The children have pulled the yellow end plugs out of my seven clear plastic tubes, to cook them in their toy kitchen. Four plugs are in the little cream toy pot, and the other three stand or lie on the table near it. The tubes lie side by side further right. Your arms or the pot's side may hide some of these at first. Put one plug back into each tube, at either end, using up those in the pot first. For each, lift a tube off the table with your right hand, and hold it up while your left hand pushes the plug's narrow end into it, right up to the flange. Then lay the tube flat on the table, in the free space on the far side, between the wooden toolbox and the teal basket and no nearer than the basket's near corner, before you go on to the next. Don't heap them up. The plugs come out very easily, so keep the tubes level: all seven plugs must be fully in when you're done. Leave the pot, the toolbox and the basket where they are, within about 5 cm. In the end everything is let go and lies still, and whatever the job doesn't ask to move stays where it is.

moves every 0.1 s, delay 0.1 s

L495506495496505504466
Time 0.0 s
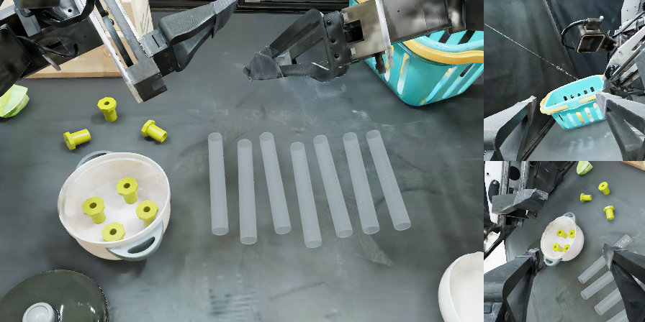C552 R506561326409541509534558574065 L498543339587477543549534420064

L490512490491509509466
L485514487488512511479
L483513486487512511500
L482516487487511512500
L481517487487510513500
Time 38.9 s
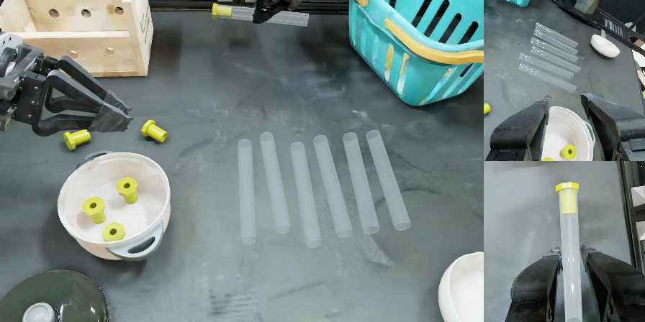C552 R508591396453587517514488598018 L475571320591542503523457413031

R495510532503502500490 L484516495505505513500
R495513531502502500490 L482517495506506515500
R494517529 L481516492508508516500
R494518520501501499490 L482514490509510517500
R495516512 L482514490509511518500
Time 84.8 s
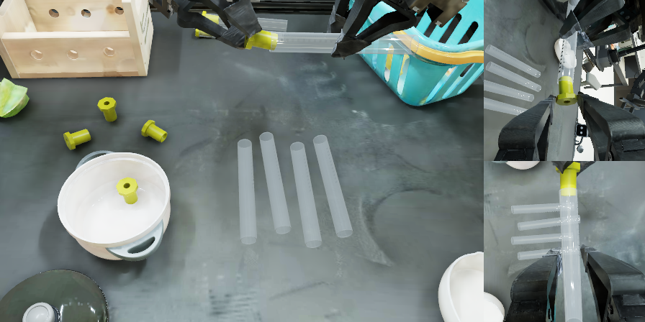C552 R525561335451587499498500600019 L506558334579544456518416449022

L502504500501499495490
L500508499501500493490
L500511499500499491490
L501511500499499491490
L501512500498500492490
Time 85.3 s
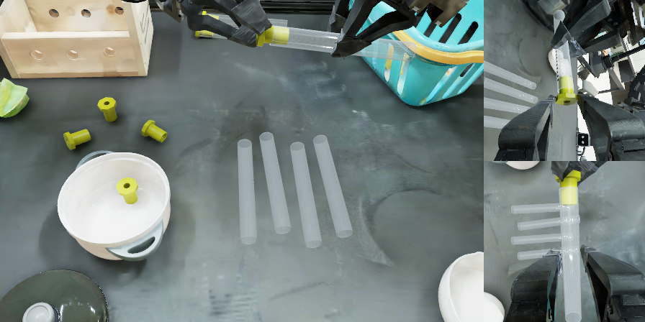C552 R525561335451587499498500600018 L509557334585533458507415448022

L501511500498500493490
L501509500499500496490
L502508500499500498490
R498498500 L502507501
R498498499 L502507500
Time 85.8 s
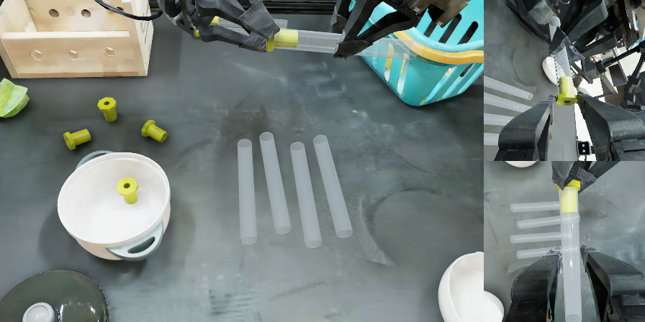C552 R525561335451587499498500600018 L511559335587525457500414449022

R498498499 L501505500
R498498499 L501503499
R498498499 L501503500
R498498499 L501503500
R498498499 L500503499
R498498499
R498498499 L500502499
R498498499 L500503499
R498498500
R498498499
R498498499
R498498500
R498498500
R498498500 L500502499501500500525
R497498499 L500502499501500500525
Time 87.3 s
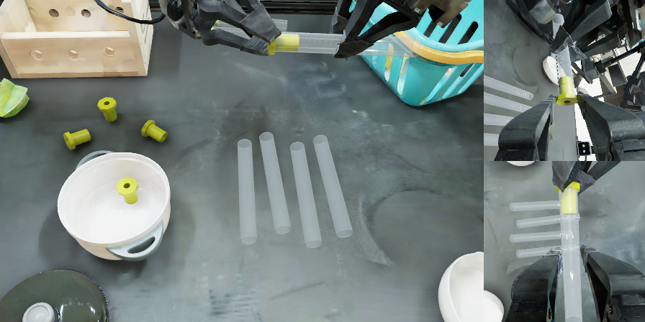C552 R525561335451587499499500600018 L511559335587525457500414450026

R498499499 L500502499501500500520
L498502500
L498501501
L498501501
L498502501
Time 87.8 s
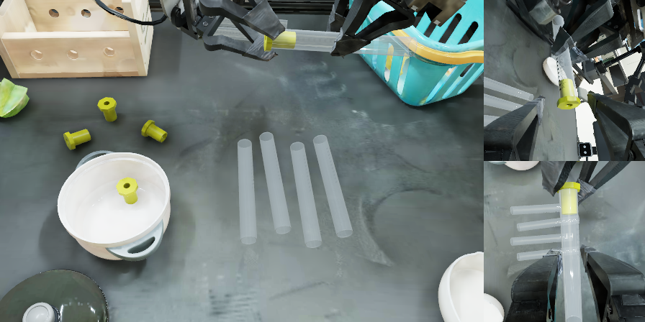C552 R525561335450587500499500600018 L512560334587526458500414449046

L484503498498501503485
L469503496497502506485
L465502497496501507491
R495507512501501499490 L473501498496501509500
R491514525502502499490 L481503495495501512500
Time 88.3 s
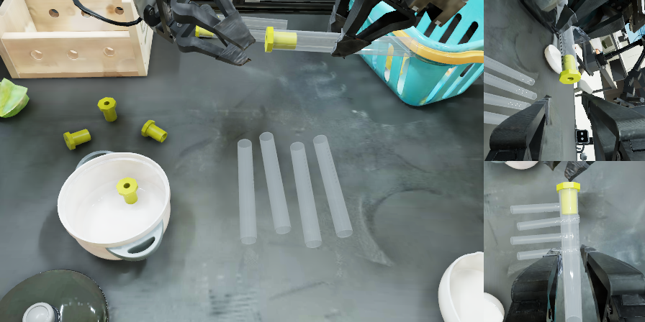C552 R524562336451587499498500600018 L503561333583531454506413452031

R488519535503503500490 L484505494495502514500
R492514528502503500490 L489503496497501509500
R491514527502503500490 L491501497498501509500
R489516530502503500490 L492499497497500510500
R487520536502503500490 L492499496497500512500
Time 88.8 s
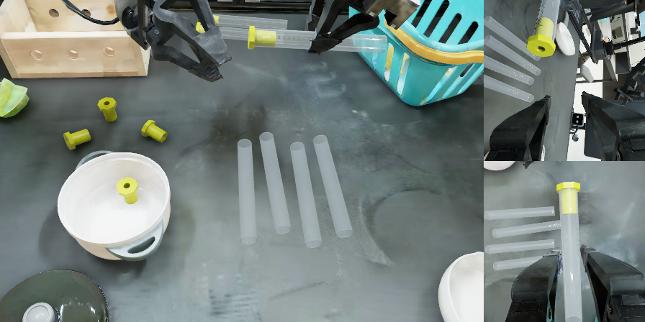C552 R520569347452588504501496600018 L498565330575543450522412458031

R491514527502503500490 L495498497499500508500
R492514528502503500490 L495498496500500508500
R489515530502502500490 L494499495500500511500
R488519538502503500490 L493500494500500513500
R493513528502503500490 L495498496501500508500
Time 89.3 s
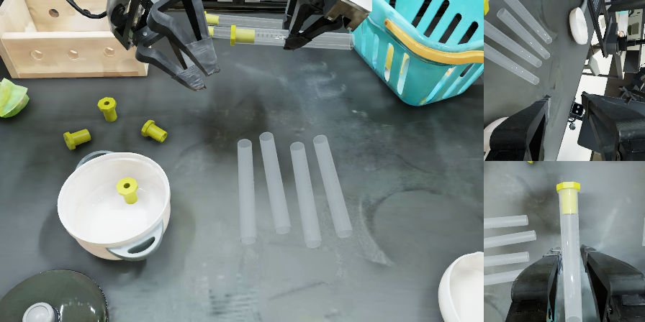C552 R515576360453588508503493600018 L494567329566555449539417461031

R492513528502503501490 L495498496501499508500
R490515530502503500490 L494498495501498511500
R489518538503504500490 L493500494502498513500
R493512528502503500490 L496498495502499508500
R493512528502502500490 L495499496503498508500
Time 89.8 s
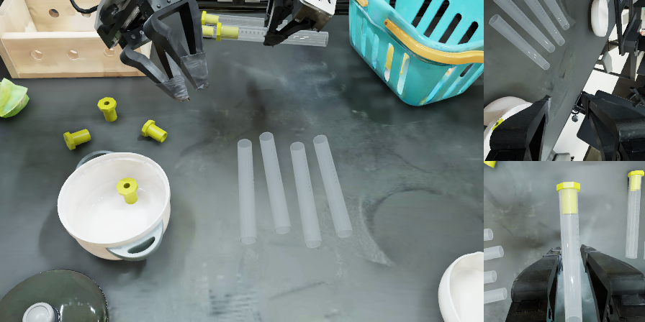C552 R511584371454588512506490599018 L491569326556566450553425461031

R490515531503502500490 L494500496504496511500
R489519537503503500490 L493501494504496512500
R489519539503504500490 L493501494506496513500
R490519539503503500490 L491502495507494514500
R492516532503503500490 L493501495507495511500
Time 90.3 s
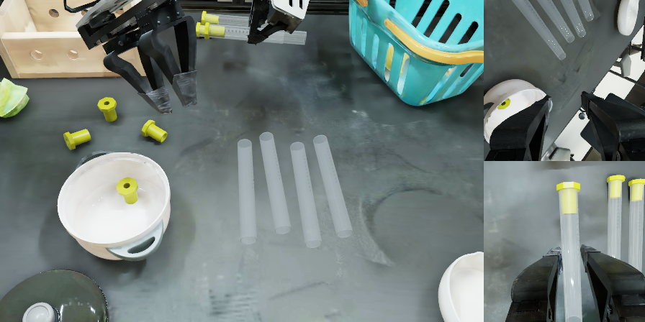C552 R506592384455588515509487599018 L487572323544579457570440462031

R492518528 L491501494508494511500
R490521525501502499490 L490503494510491514500
R493522518 L488504492513490514500
R495519512500501498490 L488505492516490513500
R495512507 L487506492517489511500
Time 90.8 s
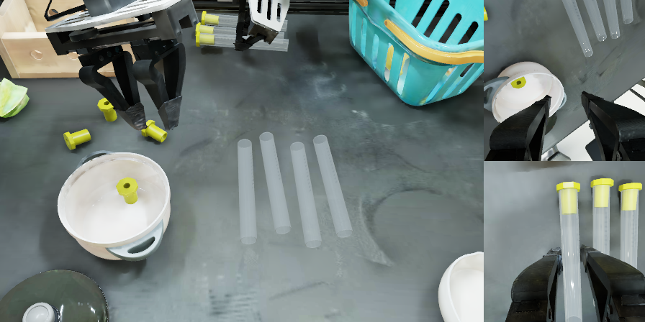C552 R502603392458589517509486599018 L481576319529592474587464466031

R495505505 L487506492518489509500
R497500503 L486508493520489506500
L483511493521490505500
L483513493522490502500
L483513494521491500500
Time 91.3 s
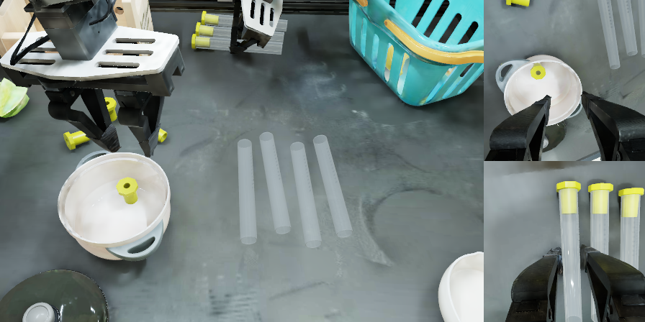C552 R500604394458589517510485598018 L475580315520598506595482476031

L489508496515495499500
L492509500511498500500
L494511505508498501500
L494513505507498501500
L494514503506498502500
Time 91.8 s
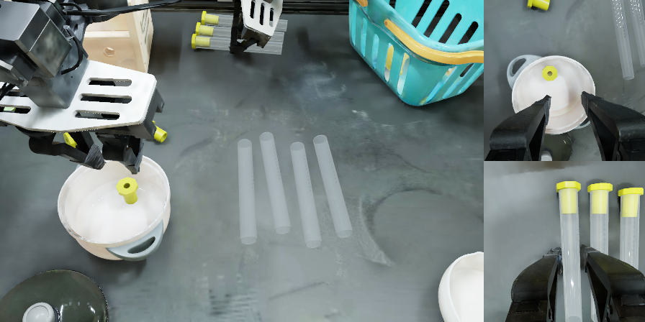C552 R500604394458589518510485598018 L472583314520595523597485479031

L494514502505498502500
L494513502505498502500
L494513502505498502500
L495511503505498502500
L495509503503499501500
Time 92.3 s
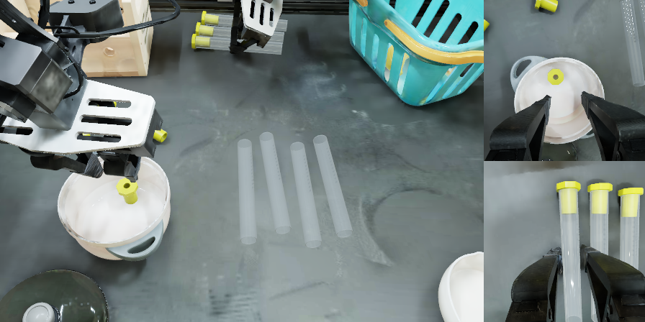C552 R500604394458589518510485598018 L471587315518594528597487481031

L496507502
L497505502
L497504502
L497504502
L497504502
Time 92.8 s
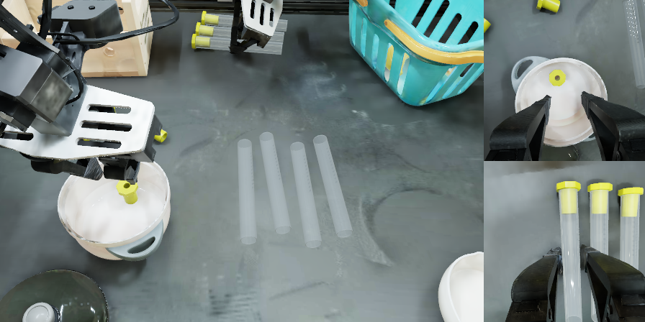C552 R500604394458589518510485598018 L471587315518594529597488481031

L498503501
L498503501
hold
hold
hold
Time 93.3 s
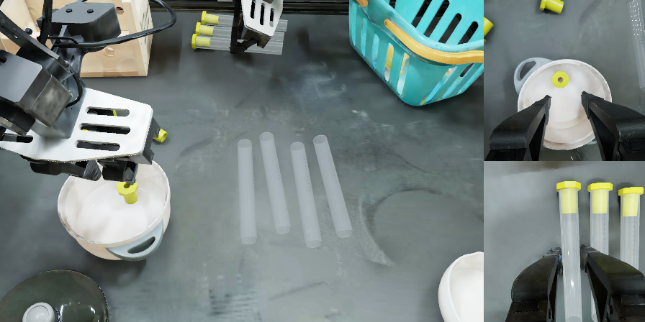C552 R500604394458589518510485598018 L470588315517594530597488481031

hold
R500500500500499500514 L500505501501499502500
R500500500499499500507 L501509503501499503500
R499500500500499501505 L502511504501499504500
L503510505501499503500
R498496502 L504508505500498502500
R498493502 L506506506500498502500
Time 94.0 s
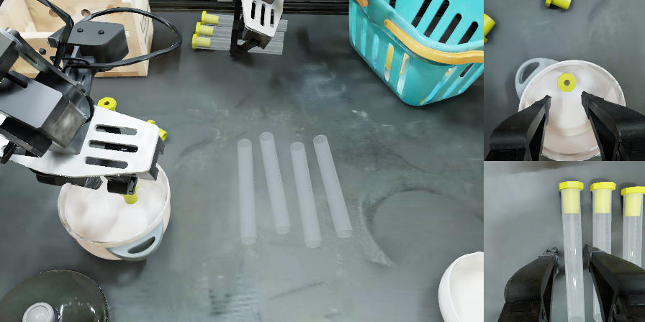C552 R500604393457589517510486599025 L469594316511594532598495482031

R497489501501500502500 L507505506500497501500
R496484502502500503500 L506505505500498501500
R497470497502502504500 L506503504500498501500
R498457492502504506500 L506501505
R499456490502504506500 L506500504
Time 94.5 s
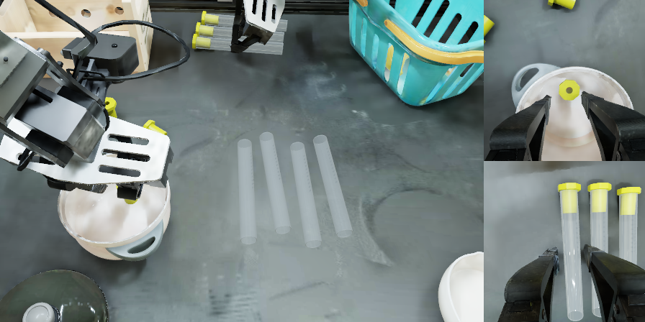C552 R501599392456588518513486598025 L469598317507594533599499483031

R503468482498509504500 L506500504500498500500
R508481475494514501500 L506501504
R511488471493517499500 L506500503
R511490471493518499500 L505499504
R511491471494518499500 L506498504500498499500
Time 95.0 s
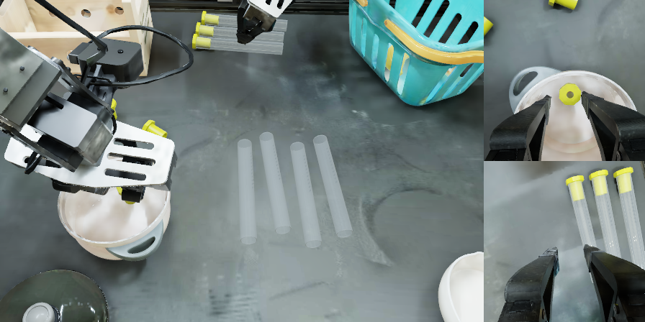C552 R505592382460590520536495593025 L469599318505594533599500484031

R513492471494518499500 L505499504
R514493471495519499500 L505498504
R513493470496519499500 L506497503
R513493469497519500500 L506496503
R514494468497519500500 L506496502
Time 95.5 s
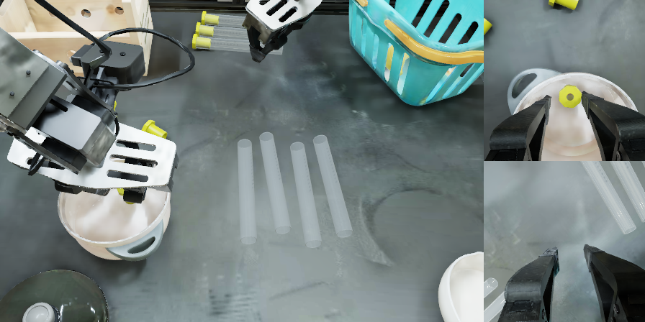C552 R512591369470592523564502576025 L469600318504594533599501484031

R515494468498519501500 L505496502
R515495468499519501500 L505496502
R515495467500519502500 L504497503
R516496466501519502500 L503497501
R517495465502518503500 L502498500
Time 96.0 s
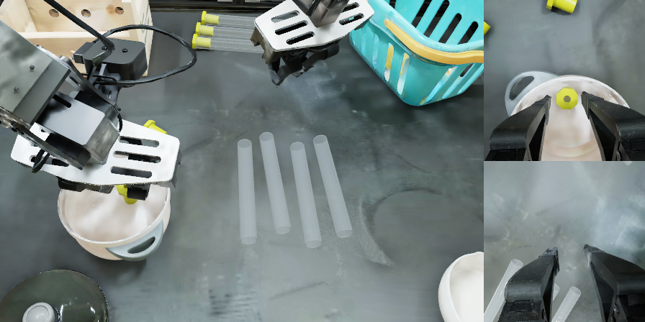C552 R519590355477593529587506550025 L470600319505594533599500485031

R517495465503518504500
R517496464504517506500
R518498463504516507500
R512498476503509505500
R511499478503507505500
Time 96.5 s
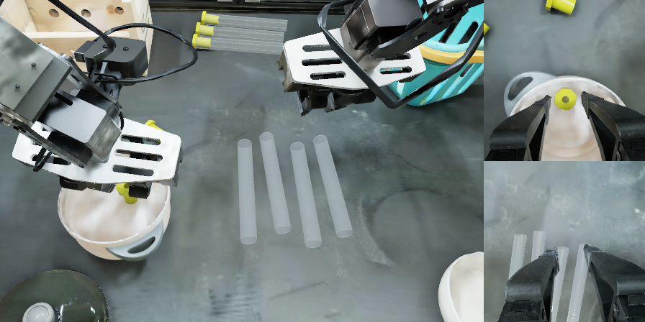C552 R526589339477590538596514524025 L471599319505594533599500485031

R512500479503509506500
R512501476504508506500
R508500482503504503500
R506505489503502501500
R505509493503502500500
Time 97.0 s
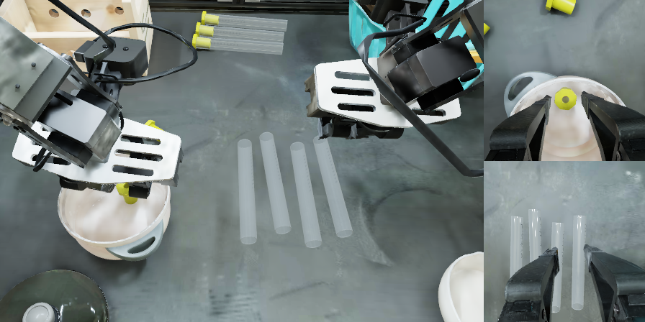C552 R530589332475587543597522512025 L471599319505594533599500485031

R504510492503502500500
R503511492503501498500
R503511494503500498500
R503511495502500498500
R503511496502501498500
